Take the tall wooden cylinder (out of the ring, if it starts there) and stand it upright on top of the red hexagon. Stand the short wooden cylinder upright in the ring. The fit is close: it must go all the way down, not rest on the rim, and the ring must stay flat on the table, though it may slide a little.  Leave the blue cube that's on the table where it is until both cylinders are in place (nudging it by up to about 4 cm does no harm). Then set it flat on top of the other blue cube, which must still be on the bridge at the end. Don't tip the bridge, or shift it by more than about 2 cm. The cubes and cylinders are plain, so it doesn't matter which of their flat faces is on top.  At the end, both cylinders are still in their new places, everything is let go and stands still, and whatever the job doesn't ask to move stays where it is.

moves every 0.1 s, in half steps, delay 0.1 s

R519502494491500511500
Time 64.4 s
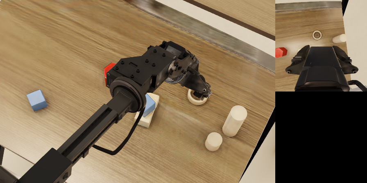C566 R522675333534591523422513561051

R533502489482496524500
R566510482474498538500
R587520476469500545500
R589538475477502534500
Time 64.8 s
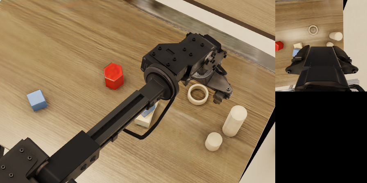C566 R531675330516598509419508557051

R581554476486502523500
R548558483495502514500
R525560488
R509542495
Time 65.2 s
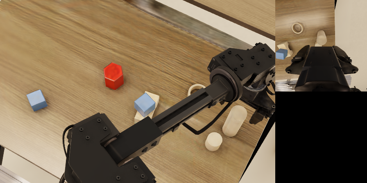C566 R545684325503600499419503559051

R498528500
R496516504
R494508503
R493506505
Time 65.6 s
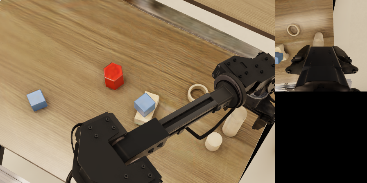C566 R547688324503600499419503559051

R493504505
R493504505
R493504505
R496502504
hold
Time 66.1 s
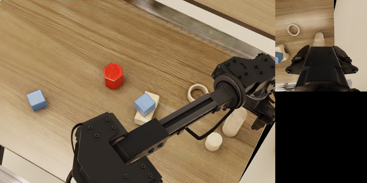C566 R546688324502600499419502559051

hold
R495516514
R494532520500500502500
R492542515
R493544507
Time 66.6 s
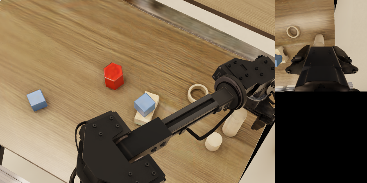C566 R547692325502600500419501559051

R493530505
R496520504
R496510504498500500460
R496504504500500500460
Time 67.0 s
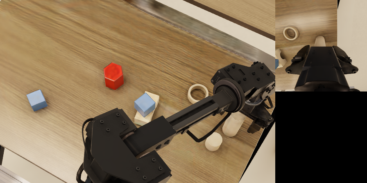C566 R547697326501600500419501559043

R495502506500500500464
R495500506500500500471
R498500504500500500471
R498500504500500500471
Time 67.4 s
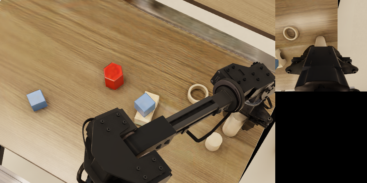C566 R546697326501600500419501559030

R498500504
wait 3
R501472506500500498490
R503444508502500496490
R468434515500486496490
R442432518500476498490
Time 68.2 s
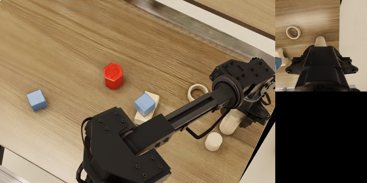C566 R545695327500600499419500558030

R412428534502462496490
R391442541500452498490
R381454546498448498490
R379464548500446498490
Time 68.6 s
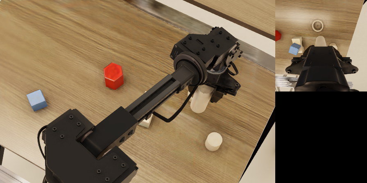C566 R527684335500600500407500537030

R385470545500450496490
R389476543500454496490
R402486540500464498490
R412494539500472500490
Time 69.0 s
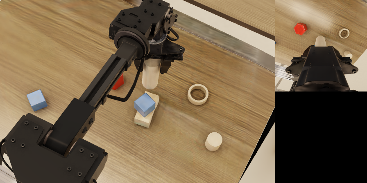C566 R505680345501600500400501505030

R428502533498484498490
R441504530500492498490
R460514522
R477524514498498498490
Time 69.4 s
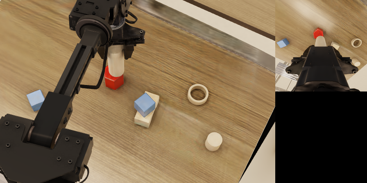C566 R490680351502600501400502494029

R491522507
R500514504
R504506502
R504502500
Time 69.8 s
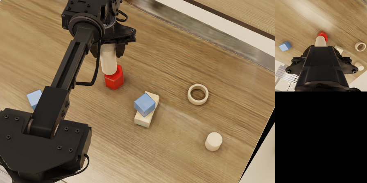C566 R488684353502600501400502494029

R506500499
R506498501
R506500499
R504500498
